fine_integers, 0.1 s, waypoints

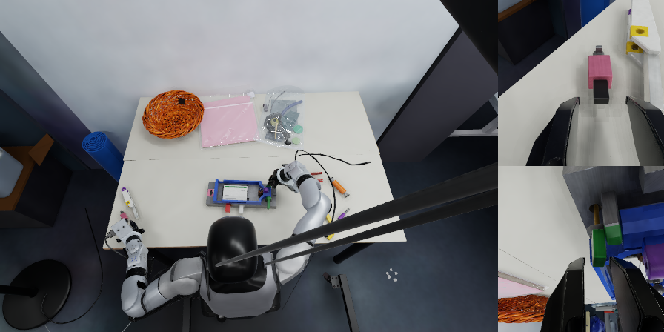R 360 -126 81, 18 49 -85, -94 34 0, 16. L 224 450 41, 74 53 -42, 59 -81 1, 30. Camera -104 -33 1046, 49 -1 -87, -5 -100 -2
35976,-12604,8148,-15197,21733,4300,1609,22400,45033,4095,-22910,-7480,-14609,2984

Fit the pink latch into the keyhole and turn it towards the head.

36003,-12611,8144,-15137,21727,4288,1516,23626,46022,2549,-22939,-7355,-14541,3080
